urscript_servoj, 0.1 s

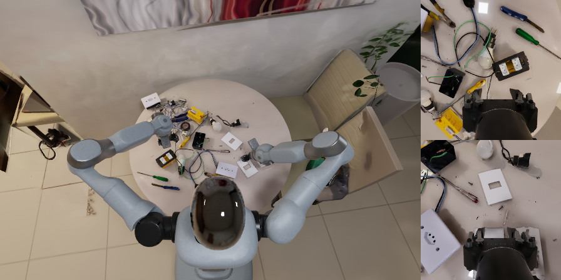R joints 44 51 -124 108 117 -11 18, 469 -201 44, 36 18 -91, 50 -87 2, 54. L joints 131 41 -77 -102 9 -21 57, 498 243 165, 17 0 -98, -26 96 -4, 68. Camera -115 18 1378, 46 0 -89, -1 -100 0
servoj([0.7707, 0.8981, -2.1682, 1.8931, 2.0378, -0.1874, 0.3150]) # right
rq_move(120) # right
servoj([2.2823, 0.7161, -1.3360, -1.7850, 0.1566, -0.3579, 0.9940]) # left
rq_move(84) # left

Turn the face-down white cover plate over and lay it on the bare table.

servoj([0.8192, 0.6117, -2.3456, 2.1089, 1.7035, 0.0645, 0.3660]) # right
rq_move(23) # right
servoj([2.2584, 0.6824, -1.3265, -1.8124, 0.1629, -0.3725, 1.0055]) # left
rq_move(79) # left
